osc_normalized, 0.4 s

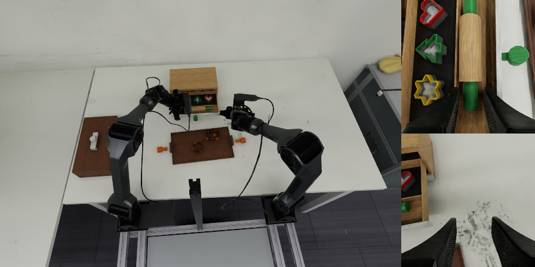R 402 -158 123, 68 -12 -72, -16 -99 0, 39. L 460 77 78, 24 -45 -86, -97 -2 -26, 28. Camera -171 18 954, 49 -1 -87, -5 -100 -1

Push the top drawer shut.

[-0.018, 0.369, -0.029, 0.006, -0.003, 0.099, 0.20, -0.083, 0.179, 0.199, -0.039, 0.007, 0.189, 0.31]
